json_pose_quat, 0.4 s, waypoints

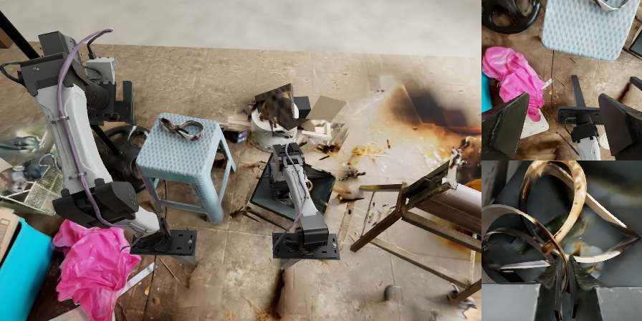R 358 -274 -405, 21 -68 -70, -96 -30 0, 8. L 261 320 303, 46 1 -89, 2 -100 0, 87. Camera -148 -31 844, 48 2 -88, 3 -100 -1
{"right": {"position": [0.358, -0.274, -0.405], "rotation": [0.229, 0.742, -0.547, 0.313], "gripper": 0.008}, "left": {"position": [0.261, 0.320, 0.303], "rotation": [0.004, -0.971, -0.009, -0.239], "gripper": 0.087}}

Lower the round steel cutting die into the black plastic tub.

{"right": {"position": [0.362, -0.275, -0.406], "rotation": [0.225, 0.745, -0.546, 0.311], "gripper": 0.000}}
